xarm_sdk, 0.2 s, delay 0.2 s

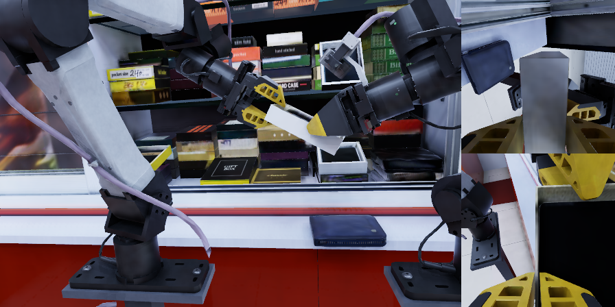R 106 -39 181, 25 90 -37, 96 -29 -5, 2. L 169 24 202, -6 -83 -56, -8 -55 83, 28. Camera -409 8 257, 96 17 -21, 15 -99 -8
right.set_servo_cartesian([105.8, -39.2, 180.8, -171.7, -68.1, 65.7])
right.set_gripper_position(20)
left.set_servo_cartesian([169.0, 24.3, 202.0, 123.7, -1.8, -5.4])
left.set_gripper_position(249)

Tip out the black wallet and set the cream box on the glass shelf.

right.set_servo_cartesian([105.7, -39.1, 181.3, -171.7, -68.1, 65.7])
right.set_gripper_position(252)
left.set_servo_cartesian([170.8, 25.0, 202.5, 123.8, -2.1, -5.1])
left.set_gripper_position(233)
